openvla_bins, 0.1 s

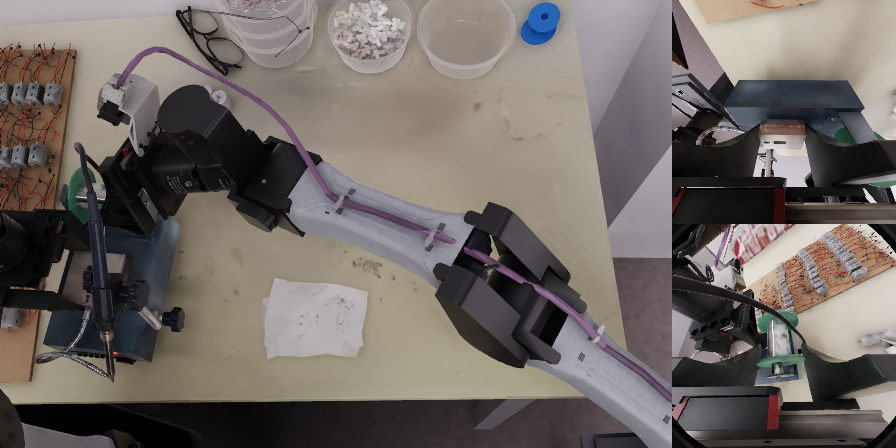R -260 -33 801, -93 3 36, 24 -69 68, 66. L -304 67 799, 16 42 90, 12 -91 40, 64. Camera 848, -11 -35 -93

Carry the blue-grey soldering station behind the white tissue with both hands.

128 128 128 128 128 128 127 128 128 128 127 128 129 127
